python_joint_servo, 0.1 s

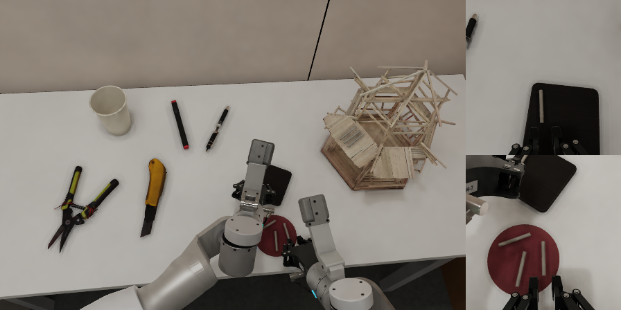R joints 11 27 -31 -120 64 57 -50, 423 -111 48, 62 18 -76, 27 -96 0, 14. L joints -47 10 63 -81 -74 30 56, 557 -33 48, 73 -14 -67, -19 -98 0, 14. Camera 181 21 870, 48 0 -88, 1 -100 1
right.servo_j([0.186, 0.475, -0.546, -2.090, 1.115, 0.986, -0.868])
right.gripper.move(0.014)
left.servo_j([-0.814, 0.179, 1.101, -1.415, -1.289, 0.517, 0.970])
left.gripper.move(0.014)

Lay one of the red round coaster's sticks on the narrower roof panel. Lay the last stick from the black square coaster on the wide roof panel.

right.servo_j([0.252, 0.454, -0.587, -1.984, 1.075, 0.953, -0.813])
right.gripper.move(0.015)
left.servo_j([-0.864, 0.136, 1.113, -1.271, -1.265, 0.499, 0.870])
